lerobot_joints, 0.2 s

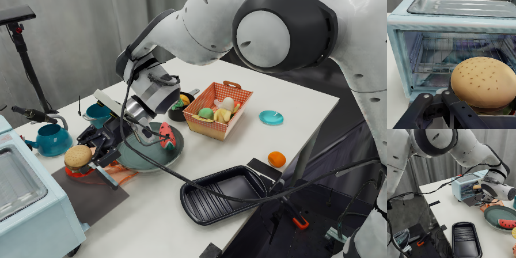R joints 1 38 -9 -102 88 107 41, 691 138 152, 27 90 -34, 96 -27 4, 62. Camera 182 399 642, 41 -68 -61, -86 -51 0
{"j1.pos": 1.1, "j2.pos": 38.0, "j3.pos": -9.3, "j4.pos": -101.6, "j5.pos": 88.5, "j6.pos": 107.4, "j7.pos": 40.6, "grip.pos": 70}

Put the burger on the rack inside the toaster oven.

{"j1.pos": 1.3, "j2.pos": 42.0, "j3.pos": -9.1, "j4.pos": -96.6, "j5.pos": 86.8, "j6.pos": 105.9, "j7.pos": 43.6, "grip.pos": 24}
